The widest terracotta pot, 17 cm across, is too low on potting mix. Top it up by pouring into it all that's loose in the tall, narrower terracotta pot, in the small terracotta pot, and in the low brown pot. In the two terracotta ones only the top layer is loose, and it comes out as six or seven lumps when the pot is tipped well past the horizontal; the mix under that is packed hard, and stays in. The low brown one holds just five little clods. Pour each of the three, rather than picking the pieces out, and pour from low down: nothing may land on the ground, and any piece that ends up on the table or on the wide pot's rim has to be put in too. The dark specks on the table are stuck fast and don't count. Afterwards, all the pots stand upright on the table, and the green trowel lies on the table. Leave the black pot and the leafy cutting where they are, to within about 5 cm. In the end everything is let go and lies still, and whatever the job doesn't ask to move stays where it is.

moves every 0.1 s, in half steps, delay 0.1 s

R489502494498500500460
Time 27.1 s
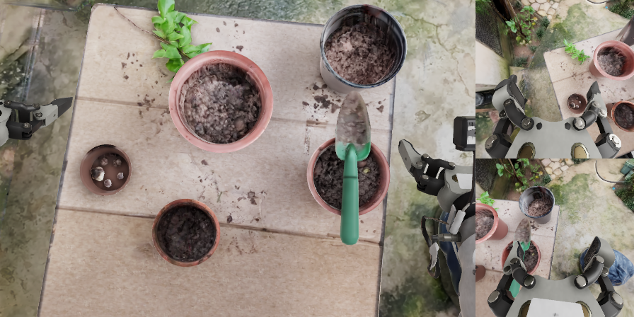C582 R576673284497558582600500503121e571670161 L432672304533560573591500459121e429666187

R476506488496500501460
R454516479494500501460
R439526473490500500465
R443524475490498502477
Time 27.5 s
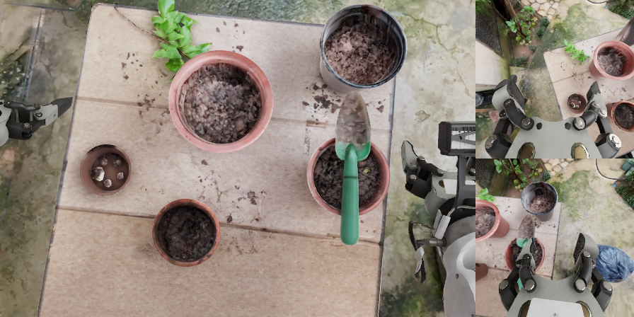C582 R572675282499560580600500502078e569670160 L432672304533560573591500459121e429666187

R444524477490498502489
R441530473488500500500
R437532474488500502500
R444520477488500502500
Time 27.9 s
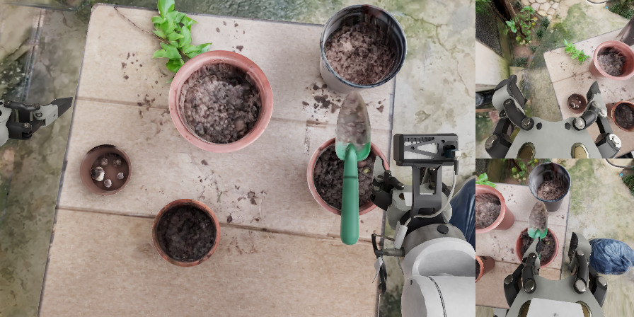C582 R560681276499567575600500502055e565670157 L432672304533560573591500459121e429666187

R454512479488500502500
R459504484492498501500
R468500489496500501500
R474500492496500501500
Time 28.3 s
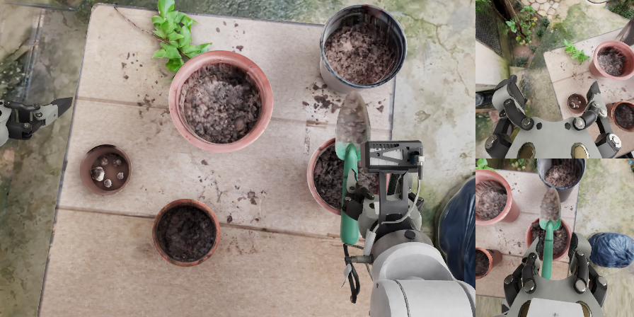C582 R552684272499572570600500501055e561670157 L432672304533560573591500459121e429666187

R478502491
R487500496
R493506497
R496510499
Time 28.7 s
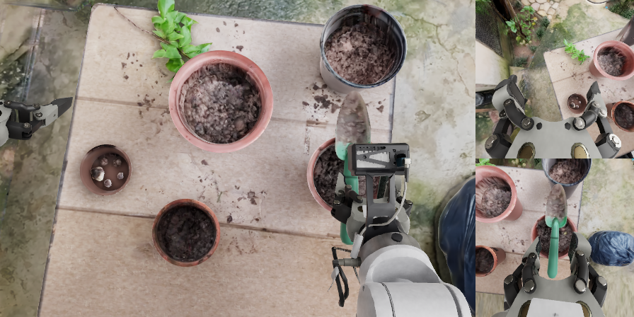C582 R548684271499573569600500501055e559670156 L432672304533560573591500459121e429666187

R495516497498500500500e485498494
R495516497e483498493
R496512499
R500508500
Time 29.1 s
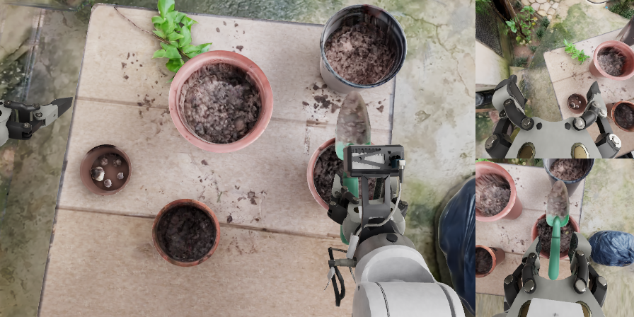C582 R547687270499573568600500502055e558670155 L432672304533560573591500459121e429666187

hold
hold
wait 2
R500506498
R502512498500502502500
